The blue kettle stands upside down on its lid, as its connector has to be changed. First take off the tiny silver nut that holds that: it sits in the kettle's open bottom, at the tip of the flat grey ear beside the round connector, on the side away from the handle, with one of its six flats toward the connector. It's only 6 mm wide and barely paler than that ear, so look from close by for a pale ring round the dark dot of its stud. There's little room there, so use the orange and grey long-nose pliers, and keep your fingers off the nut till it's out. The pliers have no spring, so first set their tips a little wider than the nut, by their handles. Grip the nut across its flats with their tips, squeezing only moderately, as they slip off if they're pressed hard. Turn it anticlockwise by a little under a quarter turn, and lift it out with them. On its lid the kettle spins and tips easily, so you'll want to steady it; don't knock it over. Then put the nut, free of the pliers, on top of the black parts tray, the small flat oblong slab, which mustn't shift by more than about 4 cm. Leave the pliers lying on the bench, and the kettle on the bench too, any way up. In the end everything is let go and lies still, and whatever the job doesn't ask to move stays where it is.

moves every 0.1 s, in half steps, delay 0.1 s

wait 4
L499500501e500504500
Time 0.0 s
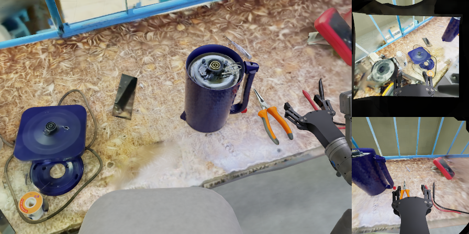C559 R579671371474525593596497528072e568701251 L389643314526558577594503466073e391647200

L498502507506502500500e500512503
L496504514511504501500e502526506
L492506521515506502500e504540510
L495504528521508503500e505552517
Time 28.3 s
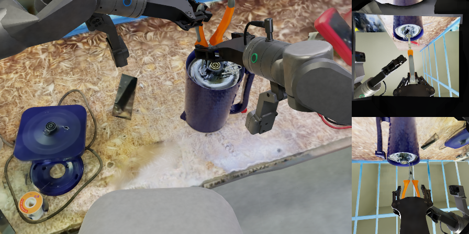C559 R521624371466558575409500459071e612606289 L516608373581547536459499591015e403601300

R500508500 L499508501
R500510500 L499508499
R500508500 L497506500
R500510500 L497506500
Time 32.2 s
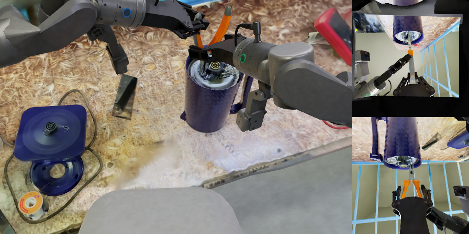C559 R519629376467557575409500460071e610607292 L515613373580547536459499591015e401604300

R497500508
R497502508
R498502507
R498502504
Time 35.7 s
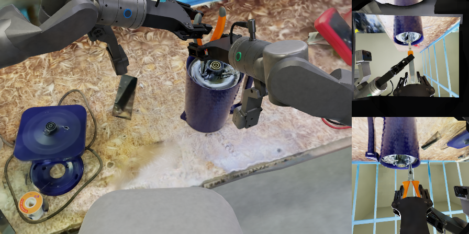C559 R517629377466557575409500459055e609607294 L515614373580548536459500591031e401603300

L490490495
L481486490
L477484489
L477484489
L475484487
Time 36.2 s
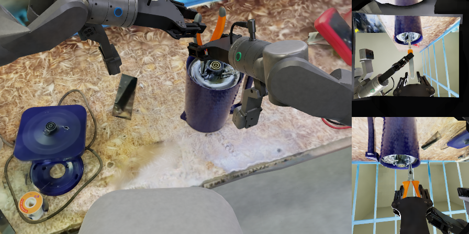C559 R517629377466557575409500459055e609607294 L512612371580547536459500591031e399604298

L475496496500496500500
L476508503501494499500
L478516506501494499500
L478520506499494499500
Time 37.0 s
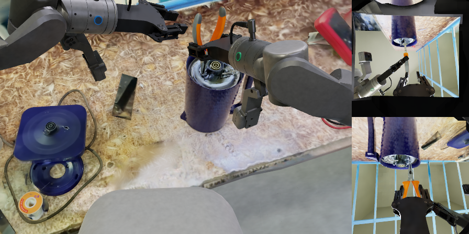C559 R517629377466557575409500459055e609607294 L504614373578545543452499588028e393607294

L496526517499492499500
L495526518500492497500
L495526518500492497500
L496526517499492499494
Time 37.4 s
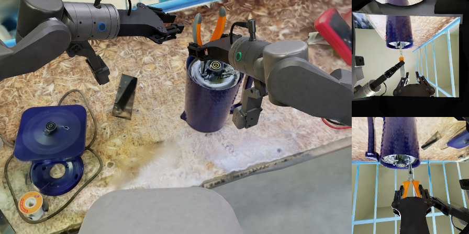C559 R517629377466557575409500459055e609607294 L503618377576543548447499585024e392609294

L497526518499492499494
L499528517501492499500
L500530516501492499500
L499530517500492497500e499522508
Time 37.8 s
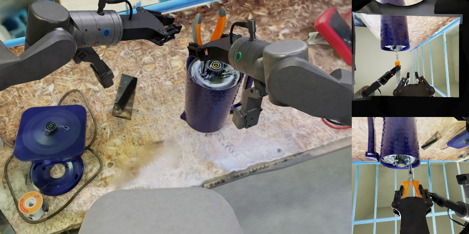C559 R517629377466557575409500459055e609607294 L502623381573542554441499581019e392612295

L499526517499494499500e499522508
L503524513500494497500
L506524513503494497500
L509530510501494499500
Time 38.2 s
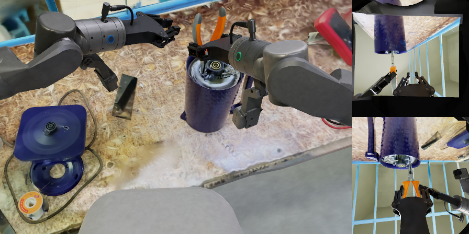C559 R517629377466557575409500459055e609607294 L502627384571540558437500578019e392615296

L508532512500494497500
L511532509500494497500
L508530509500494500500
L514530504500496500494
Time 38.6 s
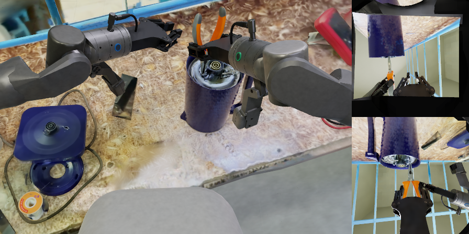C559 R517629377466557575409500459055e609607294 L503632387569538562433500575019e393617298

L517530504501496499494
L518532503501496499500
L515530502
L514528501500498497500
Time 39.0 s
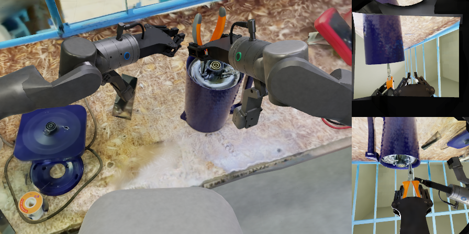C559 R517629377466557575409500459055e609607294 L505637389567536565431500572014e394619299

L513524502
L513524499500498500500
L514518501
L516516497
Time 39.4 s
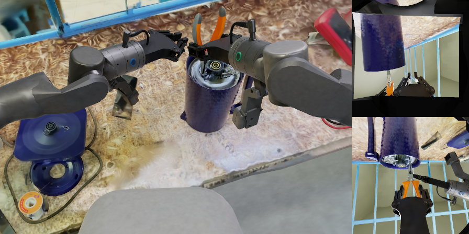C559 R517629377466557575409500459055e609607294 L507641389566535566429500571014e395621301

L516514497
L514512498500498500500
L514510498
L513510497
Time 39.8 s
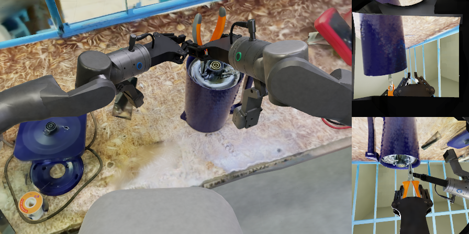C559 R517629377466557575409500459055e609607294 L509642389566534567429500570014e396621302

L511510498
L510510499
L507510499
L506508500
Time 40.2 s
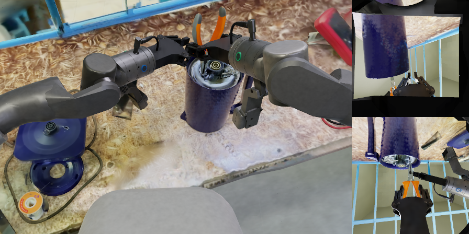C559 R517629377466557575409500459055e609607294 L511644389566534567429500570014e397622303

L506508500
L508508501
L507508502
L507508502500498500500
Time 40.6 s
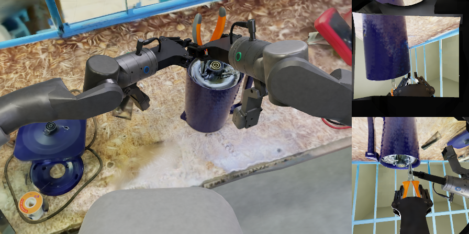C559 R517629377466557575409500459055e609607294 L513644389566534567429500570014e398622304

L504508502
L507508499
L509508498
L509510498e505512506
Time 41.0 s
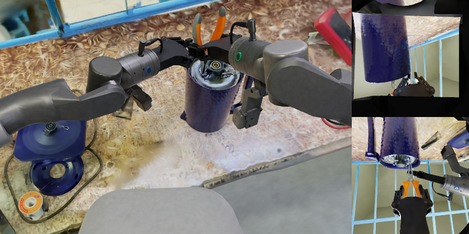C559 R517629377466557575409500459055e609607294 L513645389565534568428500569014e399623305

L507508499e504512504
L504502499
L503500500
hold
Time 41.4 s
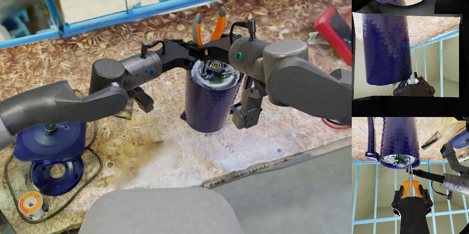C559 R517629377466557575409500459055e609607294 L514646389565534567428500570014e400624305

hold
L504502502
L504504502
L505504503
L504504504
L504504504
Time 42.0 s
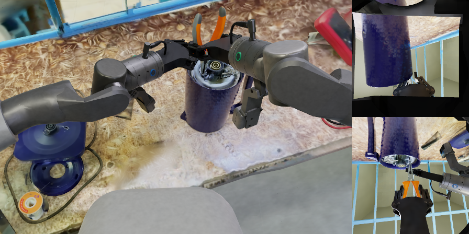C559 R517629377466557575409500459055e609607294 L515647389565534567428500570014e400624306

L504506504
L504508502
L501510501
L501510501
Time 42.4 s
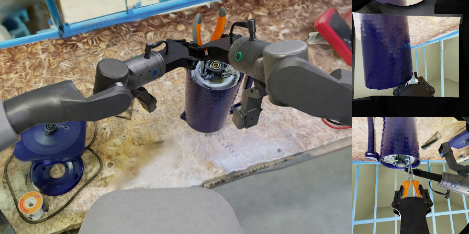C559 R517629377466557575409500459055e609607294 L516647390565534567428500570014e401624306

L503510503
L501506501501500499486
L500504500501500499486
L500506500500500500494
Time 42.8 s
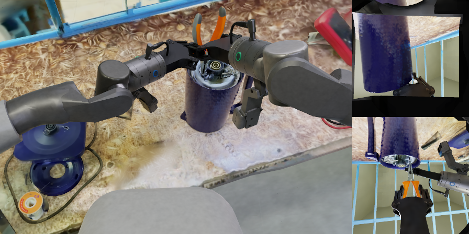C559 R517629377466557575409500459055e609607294 L516648390566533568428500570003e401625307

L500506500
L499506499
L499504499
L499504499
L500504500
L500504500
L500504500
L500504500
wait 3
R499500501500494500500 L500504500499504501498
R499500501500490500500 L503502500499508501498
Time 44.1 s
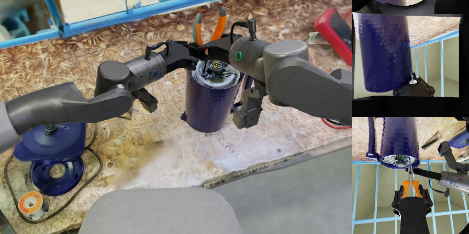C559 R517629377466557575409500458055e609607293 L516648390566533568428500570003e401625307

R500500503500486500500 L504502502499512501498
R500500503500482500500 L505502503500514500498
R501500504500484500500 L504502504500512500498
R501500504500486500500 L504502504499510501498
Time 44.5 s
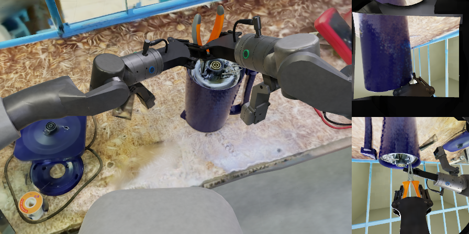C559 R516629378456557569415500447055e611609292 L517648391572533561435500576003e401625307

R504500504500490500500 L505502503499508501498
R504500504500490500500 L505502503500508500498
R503500503501488499500 L505502503500508500498
R503500503 L504502502
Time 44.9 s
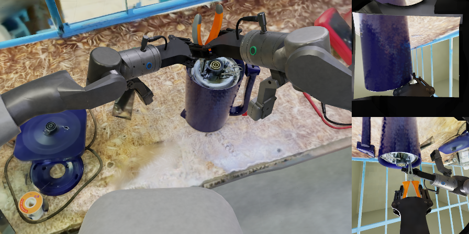C559 R516629378450557565421500439055e612611292 L518648391576533556440500580003e401625307

R504500504
R503498503
R504498502
R504500502
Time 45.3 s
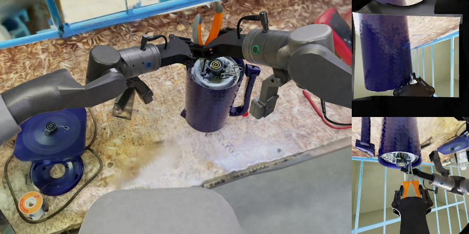C559 R516629378450557565421500439055e612611292 L518648391576533556440500580003e402625307

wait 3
R503500503500496500500 L501502501500506500498
R501500504500490500500 L504502502500510500498
R501500504499486501500 L505502503499510501498
R501500504500484500500 L507502505499510501498
R501500504500484500500 L507500505500512500498
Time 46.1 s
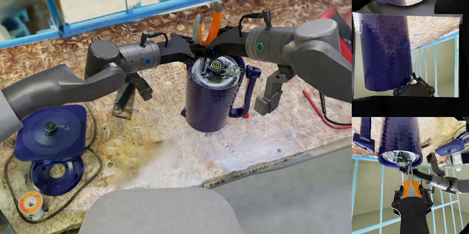C559 R516629378445557561426500432055e613612291 L519648392579534551446500584003e403624308

R501500504500482500500 L507500505500514500498
R502500506499480501500 L507502505500516500498
R504500504499478501500 L507502505500516500498
R502500506500478500500 L507502505500516500498
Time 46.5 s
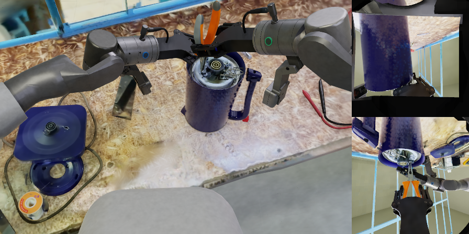C559 R516629379437557552437500423055e613613292 L521648392584533542456500590003e406624310

R504500507500478500500 L507502507500516500498
R504500507500478500500e493486504 L507502507500516500498
R504500507500478500500e490484506 L507500507500514500498
R504500507501480499500 L507500507500514500498
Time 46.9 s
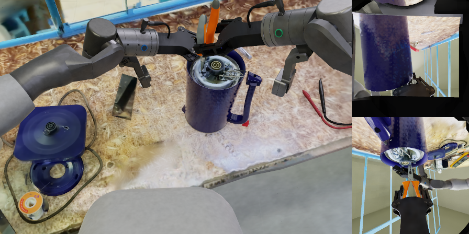C559 R516629379428557540451500413055e612612293 L523648392589534531467500594003e410624312

R504500507500480500500 L507500507500514500498
R504500507500480500500 L505500506500514500498
R504500507500480497500 L505500506501514499498
R504500507500482497500 L505500506501512499498
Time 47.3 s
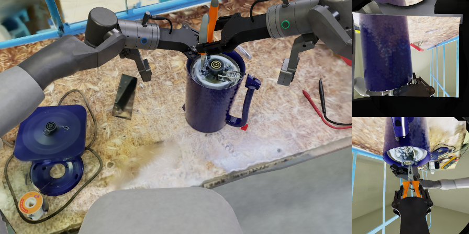C559 R516629380422557527467500406055e609611296 L525648392592534519480501598003e416624315

R505500506500484500500 L505500506500510500498
R505500506500486500500 L505500506500510500498
R504500504501486499500 L504500504500510500498
R503500503501492499500 L501500504
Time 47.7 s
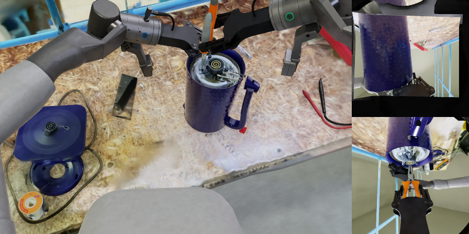C559 R516629380420557519477500403055e606610298 L527648393593534511488501599003e421624317

R503500503 L498500504
R503496500
R503490500
R503484500
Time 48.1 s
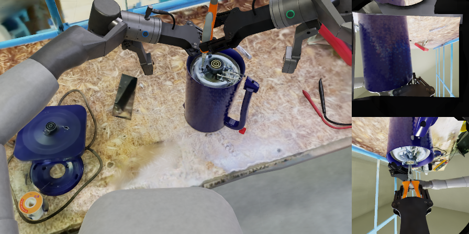C559 R517629381420557518478500403055e605609299 L527648393593534511488501599003e423624317

R501478501
R500480500
R497480497
R499480496
